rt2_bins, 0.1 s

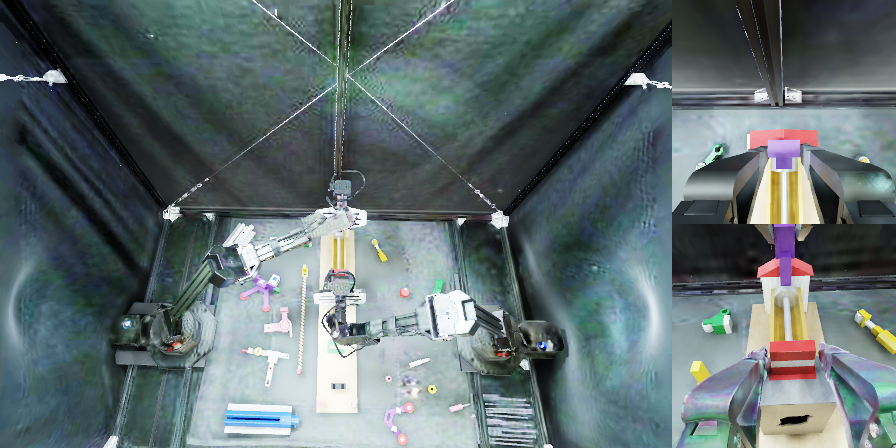R 173 -10 114, 95 2 -31, 3 -100 0, 38. L 349 -7 141, 50 1 -87, 1 -100 0, 26. Camera -208 17 1216, 45 -1 -89, 2 -100 2

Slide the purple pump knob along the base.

0 127 128 128 128 129 128 40 128 128 128 128 128 128 255
